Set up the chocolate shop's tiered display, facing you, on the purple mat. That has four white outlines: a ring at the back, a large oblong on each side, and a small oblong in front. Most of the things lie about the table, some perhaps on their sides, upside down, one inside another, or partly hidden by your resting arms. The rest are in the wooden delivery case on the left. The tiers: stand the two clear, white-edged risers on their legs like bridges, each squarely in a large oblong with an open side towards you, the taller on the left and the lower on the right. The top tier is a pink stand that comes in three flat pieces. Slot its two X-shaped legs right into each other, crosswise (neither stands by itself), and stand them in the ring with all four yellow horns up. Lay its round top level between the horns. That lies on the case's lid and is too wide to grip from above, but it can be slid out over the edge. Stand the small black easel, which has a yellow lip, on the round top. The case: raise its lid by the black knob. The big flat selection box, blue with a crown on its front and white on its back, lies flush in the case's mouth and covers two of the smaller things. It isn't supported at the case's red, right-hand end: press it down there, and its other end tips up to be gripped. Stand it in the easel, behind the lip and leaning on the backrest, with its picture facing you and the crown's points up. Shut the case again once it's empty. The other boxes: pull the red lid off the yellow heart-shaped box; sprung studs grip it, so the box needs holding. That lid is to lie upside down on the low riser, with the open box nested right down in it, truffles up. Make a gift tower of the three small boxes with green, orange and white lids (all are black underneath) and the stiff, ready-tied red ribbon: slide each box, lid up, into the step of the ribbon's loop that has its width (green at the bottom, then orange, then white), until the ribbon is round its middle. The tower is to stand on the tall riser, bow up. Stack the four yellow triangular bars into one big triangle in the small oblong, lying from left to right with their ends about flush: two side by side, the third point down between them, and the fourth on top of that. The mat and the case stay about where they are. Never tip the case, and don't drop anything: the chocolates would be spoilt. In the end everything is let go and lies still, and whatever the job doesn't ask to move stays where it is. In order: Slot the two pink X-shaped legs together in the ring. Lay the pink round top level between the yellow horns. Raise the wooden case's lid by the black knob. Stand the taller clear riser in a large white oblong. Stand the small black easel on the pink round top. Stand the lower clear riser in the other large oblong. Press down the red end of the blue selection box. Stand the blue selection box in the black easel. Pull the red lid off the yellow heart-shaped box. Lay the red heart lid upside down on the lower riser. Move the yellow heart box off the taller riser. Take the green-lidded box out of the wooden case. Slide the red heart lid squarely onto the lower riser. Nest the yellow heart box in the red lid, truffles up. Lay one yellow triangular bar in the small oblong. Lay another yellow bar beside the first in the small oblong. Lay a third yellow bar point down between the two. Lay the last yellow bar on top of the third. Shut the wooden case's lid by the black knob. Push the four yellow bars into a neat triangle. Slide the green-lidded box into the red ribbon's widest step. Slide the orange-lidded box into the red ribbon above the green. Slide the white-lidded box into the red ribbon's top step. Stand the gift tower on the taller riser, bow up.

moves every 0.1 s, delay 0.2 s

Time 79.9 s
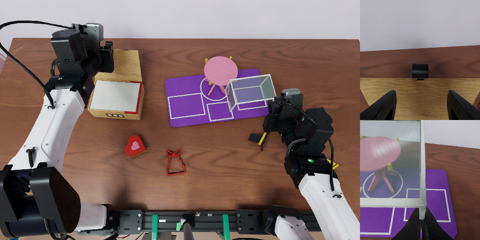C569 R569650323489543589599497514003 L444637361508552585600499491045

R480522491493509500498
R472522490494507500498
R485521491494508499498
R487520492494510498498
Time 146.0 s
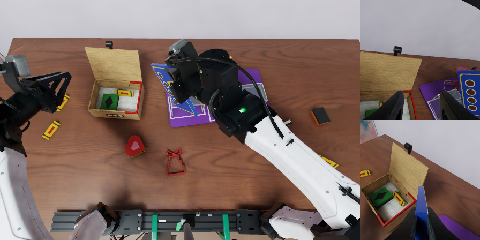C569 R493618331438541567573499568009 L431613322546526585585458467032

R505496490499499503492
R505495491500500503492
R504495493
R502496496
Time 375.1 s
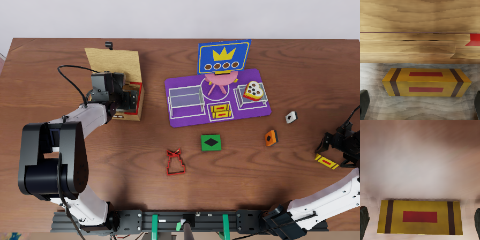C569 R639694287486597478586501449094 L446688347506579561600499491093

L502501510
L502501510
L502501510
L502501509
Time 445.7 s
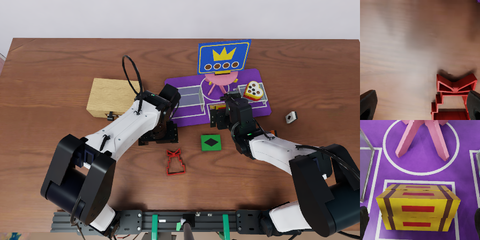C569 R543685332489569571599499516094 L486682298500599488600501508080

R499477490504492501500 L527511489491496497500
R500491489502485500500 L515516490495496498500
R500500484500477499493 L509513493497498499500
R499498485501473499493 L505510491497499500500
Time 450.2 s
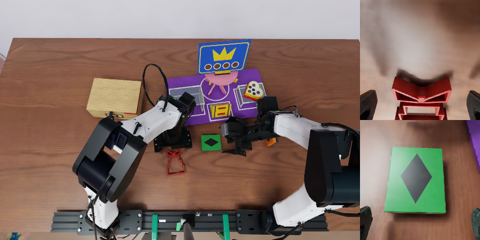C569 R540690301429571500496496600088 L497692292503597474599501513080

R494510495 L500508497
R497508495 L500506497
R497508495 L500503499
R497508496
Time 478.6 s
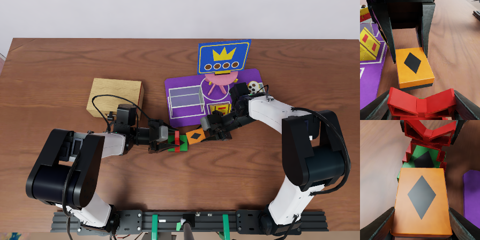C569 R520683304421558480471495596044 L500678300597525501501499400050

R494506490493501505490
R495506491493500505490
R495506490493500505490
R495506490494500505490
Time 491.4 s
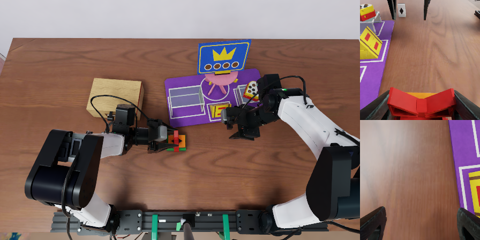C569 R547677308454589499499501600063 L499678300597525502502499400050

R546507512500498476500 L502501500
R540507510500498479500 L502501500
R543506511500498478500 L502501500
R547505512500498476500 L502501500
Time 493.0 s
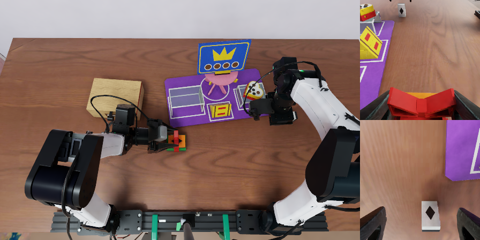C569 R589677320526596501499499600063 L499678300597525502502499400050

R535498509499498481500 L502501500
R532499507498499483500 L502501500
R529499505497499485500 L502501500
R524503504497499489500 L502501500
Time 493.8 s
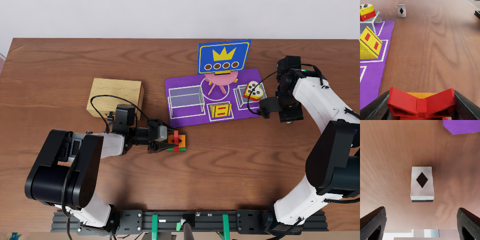C569 R601676324546589503498498600063 L499678300597525502502499400050

R513513495495499495500 L502501500
R511512493494499495500 L502501500
R510511492494499496500 L502501500
R509511492494499496500 L502501500
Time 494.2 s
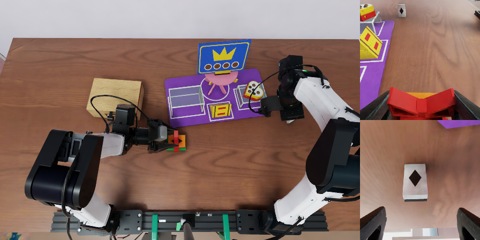C569 R603677326547588505498496600063 L499678300597525502502499400050

R509510492494500496500 L502501500
R508510492494500496500 L502501500
R507509493495500496500 L502501500
R505505495497499497500 L502501500
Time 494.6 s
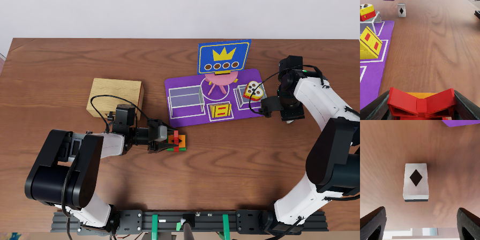C569 R604678325548588503498498600063 L499678300597525502502499400050

R503501498 L502501500
L502501500
L502501500
L502501500
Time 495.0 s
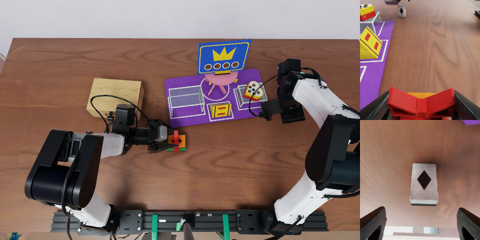C569 R605680323551586500497501600063 L499678300597525502502499400050

L502501500
L502501500
R502504502501501501500 L502501500
R505509504 L502501500
R504509502 L502501500
R504512500 L502501500
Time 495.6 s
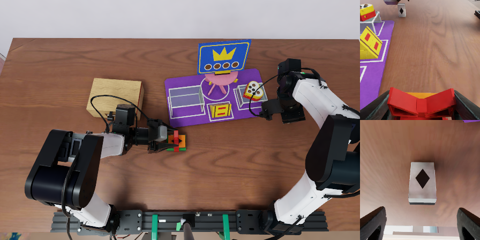C569 R606680324551586501497500600063 L499678300597525502502499400050

R503511500 L502501500
R504511499499501501500 L502501500
R502509498 L502501500
R502509499 L502501500
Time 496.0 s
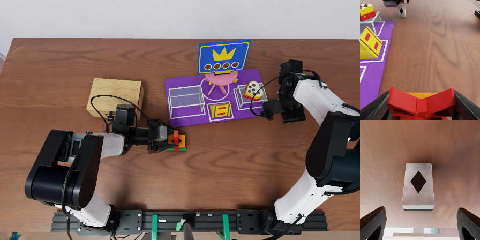C569 R608683325551586501498500600063 L499678300597525502502499400050

R502509500 L502501500
R503510499 L502501500
R502510498 L502501500
R501507499 L502501500
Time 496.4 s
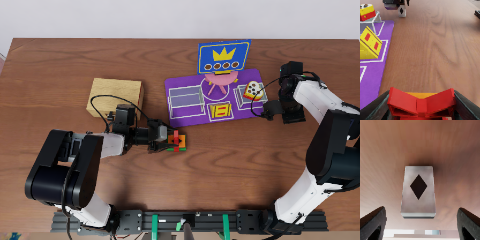C569 R609685325551586501499500600063 L499678300597525502502499400050

R499505499 L502501500
R499504500 L502501500
R499503500 L502501500
R499503499 L502501500
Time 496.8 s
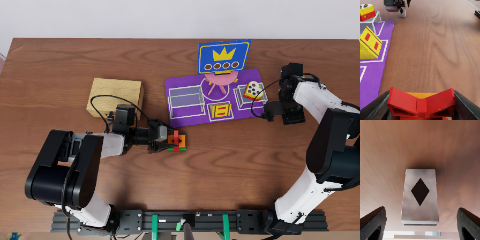C569 R610686324551586500499500600063 L499678300597525502502499400050

R499503499 L502501500
R498503500 L502501500
R498502500 L502501500
L502501500
L502501500
L502501500
L502501500
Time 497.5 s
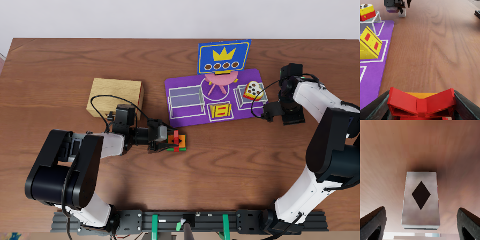C569 R610687324551586500499501600063 L499678300597525502502499400050

L502501500
R500499500500500500460 L502501500
R500499500500500500460 L502501500
R500499500500500500460 L502501500
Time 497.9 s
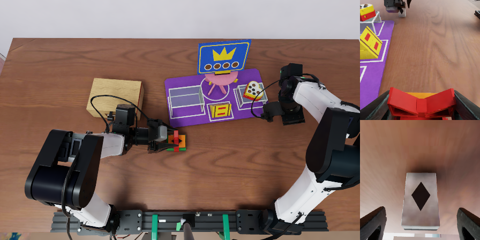C569 R609687324550586500499501600053 L499678300597525502502499400050

R500499500500500500471 L502501500
R500499500500500500472 L502501500
R500499500500500500472 L502501500
R500484500 L502501500
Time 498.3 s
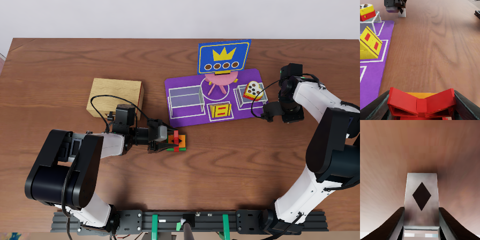C569 R609687324550586500499501600029 L499678300597525502502499400050

R500469500 L502501500
R501469504 L502501500
R502472513507500499490 L502501500
R502477513508500499490 L502501500
R502480510506500499490 L502501500
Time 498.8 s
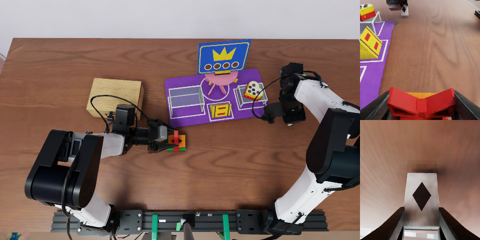C569 R609685322549587495499506600029 L499678300597525502502499400050

R502481509506500499490 L502501500
R503481509506500499490 L502501500
R502483508506500499490 L502501500
R502489505504500499490 L502501500
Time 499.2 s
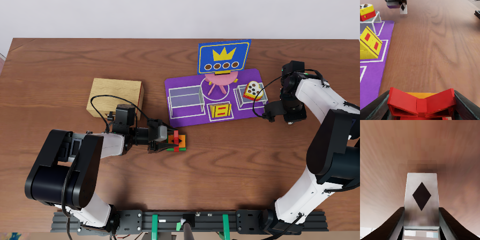C569 R609683323549587497499504600029 L499678300597525502502499400050

R501496502 L502501500
L502501500
L502501500
L502501500
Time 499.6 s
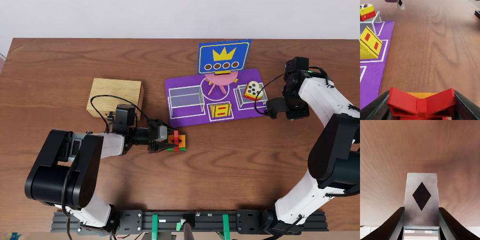C569 R609679325550587501499500600029 L499678300597525502502499400050

L502501500
R485502496498498507490 L502501500
R470502492497497514490 L502501500
R470502494498497514490 L502501500
R463500497500497517490 L502501500
R455500495500497520490 L502501500
R460500496500497518490 L502501500
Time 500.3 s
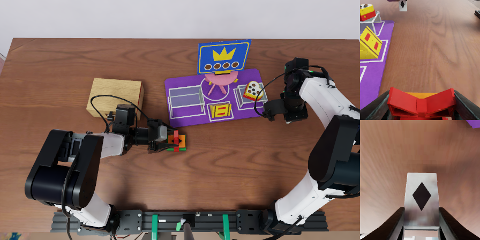C569 R605680322541591498497504600029 L499678300597525502502499400050

R457500496500497520490 L502501500
R453501493499498522490 L502501500
R459501494499498518490 L502501500
R455500494499498520490 L502501500
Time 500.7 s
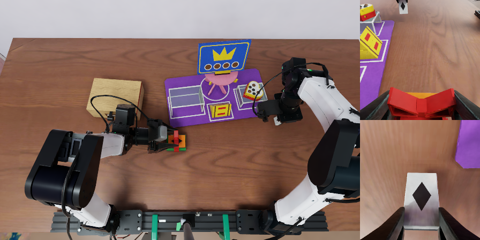C569 R594679319525597497493505600029 L499678300597525502502499400050

R452500491498498522490 L502501500
R458501492498498519490 L502501500
R455500491498498520490 L502501500
R451501487497497522490 L502501500
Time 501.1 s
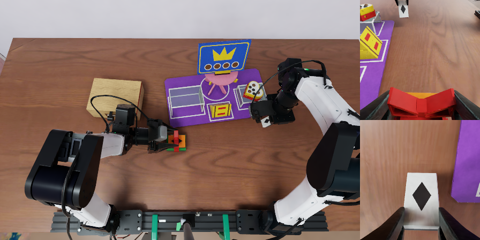C569 R583679318507600496490505599029 L499678300597525502502499400050

R457501487497498520490 L502501500
R454502484495498521490 L502501500
R450504480494497523490 L502501500
R456505480494497520490 L502501500
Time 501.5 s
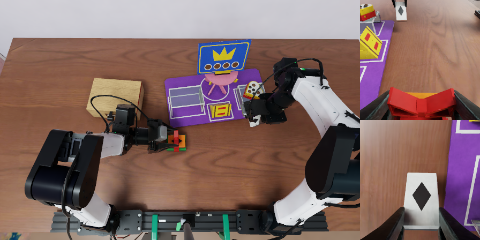C569 R573678317490599496486502599029 L499678300597525502502499400050

R453504480494497522490 L502501500
R451502480494497523490 L502501500
R457502481494497520490 L502501500
R454501481494496522490 L502501500
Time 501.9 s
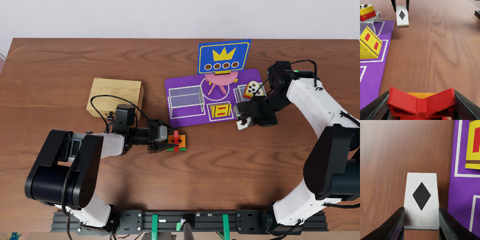C569 R562678314472596493484503599029 L499678300597525502502499400050

R451501481494496524490 L502501500
R457503481494497521490 L502501500
R455503480494497522490 L502501500
R452503480493497524490 L502501500
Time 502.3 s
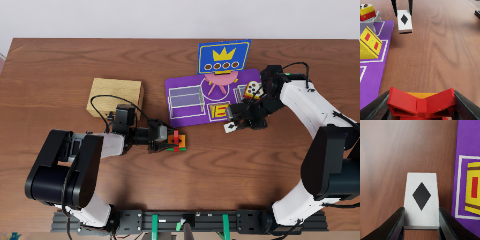C569 R550677311455589489479502598029 L499678300597525502502499400050

R458503481493497520490 L502501500
R456503480492497522490 L502501500
R454504479491497523490 L502501500
R460506478490497520490 L502501500
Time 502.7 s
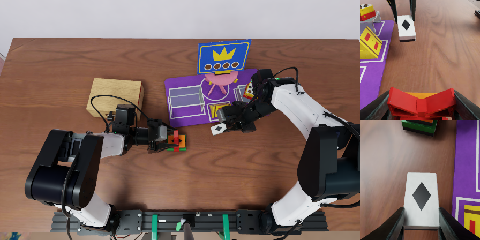C569 R539676309440579487476498597029 L499678300597525502502499400050

R462506478489498520490 L502501500
R466506480489498518490 L502501500
R468507479488498517490 L502501500
R471507480488499515490 L502501500
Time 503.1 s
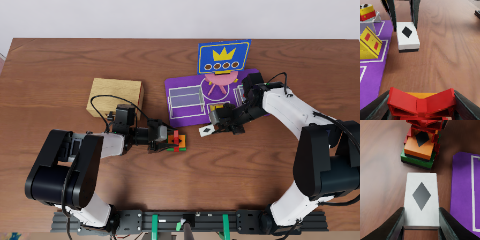C569 R528675307428568484472493596029 L499678300597525502502499400050

R479507482488500512490 L502501500
R483510483489500508490 L502501500
R486513485490501505490 L502501500
R487516485489501504490 L502501500
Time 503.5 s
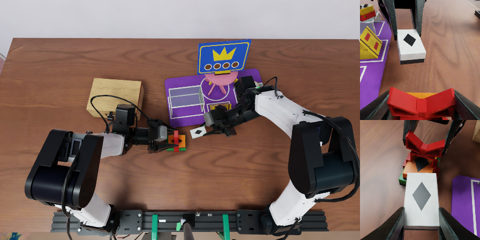C569 R522674306421558481471491595029 L499678300597525502502499400050

R488517484488501503490 L502501500
R488517484489500502490 L502501500
R488517484489500502490 L502501500
R491516484489500502490 L502501500
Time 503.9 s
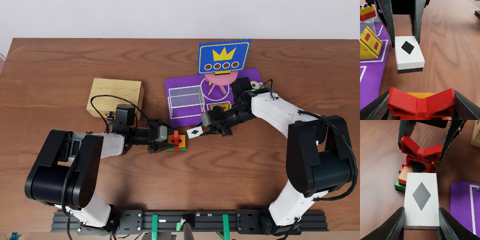C569 R519676306420557482471490595029 L499678300597525502502499400050

R494515484489501502490 L502501500
R495513484490501502490 L502501500
R495511484490500502490 L502501500
R495510485490500502490 L502501500
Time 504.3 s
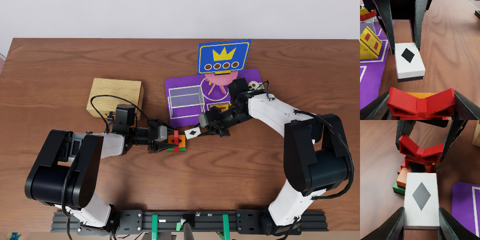C569 R517677306420556481472491595029 L499678300597525502502499400050

R495510485491500502490 L502501500
R496509487492500501490 L502501500
R498505493495500501490 L502501500
R499502498 L502501500
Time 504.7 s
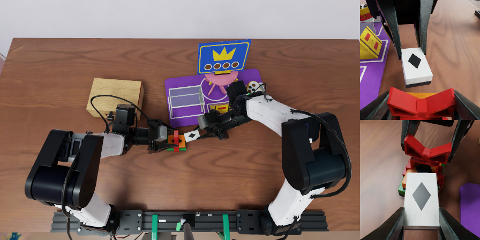C569 R516679303419555478472496596029 L499678300597525502502499400050

L502501500
L502501500
L502501500
L502501500
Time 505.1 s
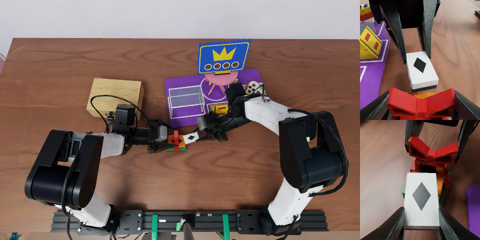C569 R516680302419553477472499596029 L499678300597525502502499400050

L502501500
R499503500 L502501500
R497505500499501501490 L502501500
R497504500 L502501500
R498502499 L502501500
R495503500 L502501500
R493505501 L502501500
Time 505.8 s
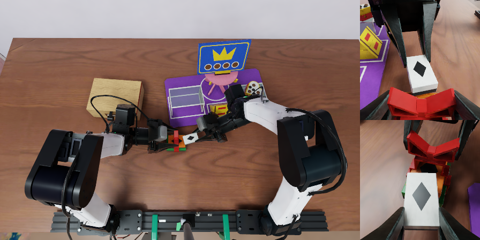C569 R516681302418553477472500596029 L499678300597525502502499400050

R494505499 L502501500
R496502499 L502501500
R497500500 L502501500
R497500500 L502501500
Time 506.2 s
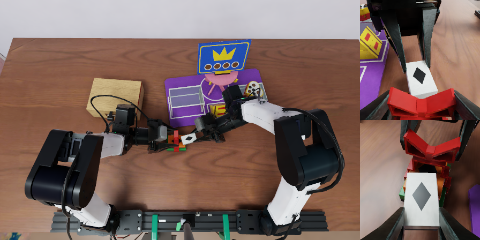C569 R514683302418552477472499596029 L499678300597525502502499400050

R497500501 L502501500
R495500501 L502501500
R492500501 L502501500
R493500501 L502501500
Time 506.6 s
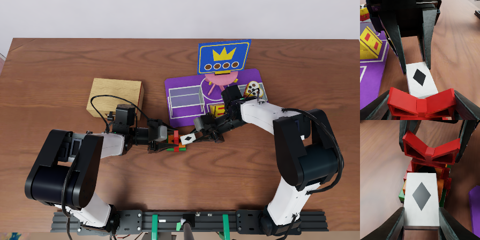C569 R513683302418552477473500596029 L499678300597525502502499400050

R495500502 L502501500
R497500504 L502501500
R498500504 L502501500
R498499505 L502501500
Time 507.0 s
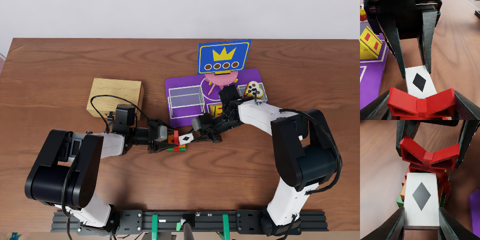C569 R512683302418552476473500596029 L499678300597525502502499400050

R498499505 L502501500
R498499505 L502501500
R498499505 L502501500
R498500505 L502501500
R498499505 L502501500
R499499505 L502501500
R500500504 L502501500
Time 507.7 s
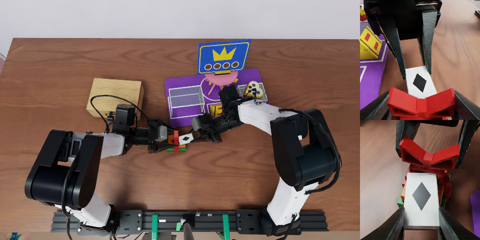C569 R511683302418551476473501596029 L499678300597525502502499400050

R500500504 L502501500
R500500503 L502501500
L502501500
L502501500
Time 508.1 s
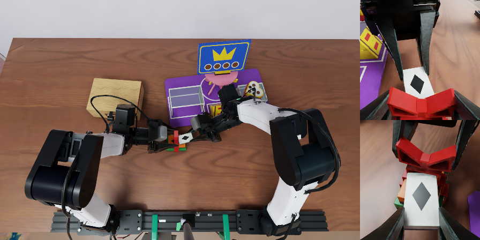C569 R511683303418552476473500596029 L499678300597525502502499400050

L502501500
R500498502 L502501500
R499497504500499499490 L502501500
R498497504500502499490 L502501500
R497497503501504500490 L502501500
R495498501501507501490 L502501500
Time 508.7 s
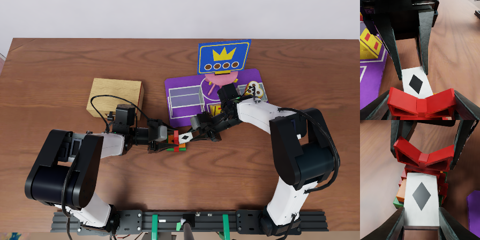C569 R511683303418552476473501596029 L499678300597525502502499400050

R495497499501508500490 L503501499
R496496497500511499490 L504501498
R496496497500513499490 L504501498
R497496496499515498490 L504501498
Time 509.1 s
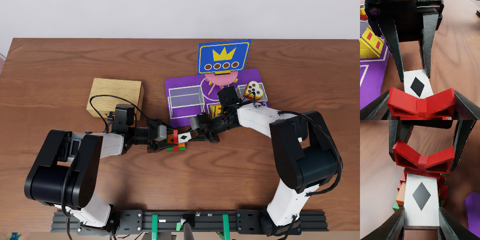C569 R509683303415550481478500597029 L499678301597526503503499400050

R496496496498516498490 L504501498
R494496495497513498490 L504501498
R493496496496510498490 L504501498
R496497496497507498490 L504501498
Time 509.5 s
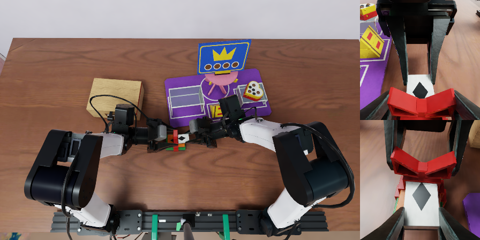C569 R507683301413549493490497599029 L499678301597526503503499400050

R497497497498505498490 L504501498
R497497497499504499490 L504501498
R496497497500503499490 L504501498
R496497496 L504501498
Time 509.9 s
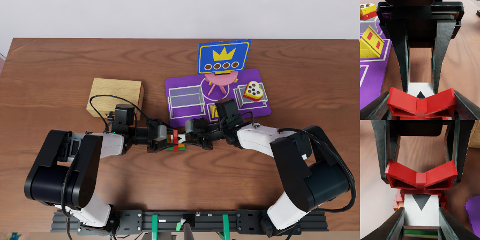C569 R504683301413549496496500600029 L499678301597526503503499400050

R499497497 L504501498
R502497497 L504501498
R503497497 L504501498
R503497497 L504501498
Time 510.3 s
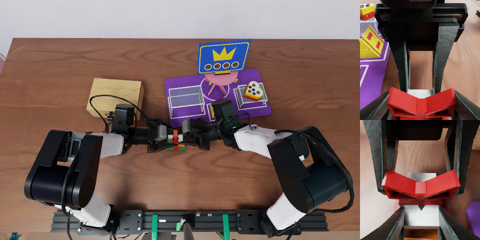C569 R502683301413550497497501600029 L499678301597526503503499400050

R503497497 L504501498
R503497497 L504501498
R503497497 L504501498
R502497497 L504501498
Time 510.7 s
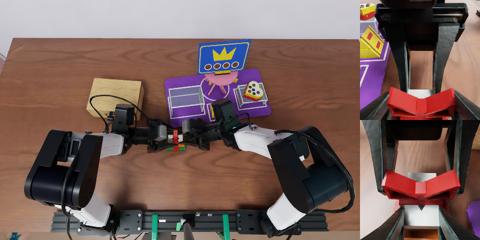C569 R502683301413550498497501600029 L499678301597526503503499400050

R501498498 L504501498
R500498498 L504501498
R500498498 L503501498
R500498499 L503501498
